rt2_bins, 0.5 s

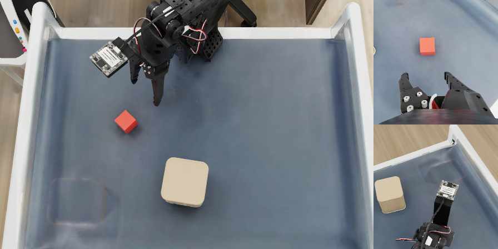R 114 -95 74, 36 -33 -87, -68 -74 0, 52. Camera 356 18 712, -26 -3 -96, -8 100 -1

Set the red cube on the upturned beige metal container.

0 155 108 114 153 152 125 140
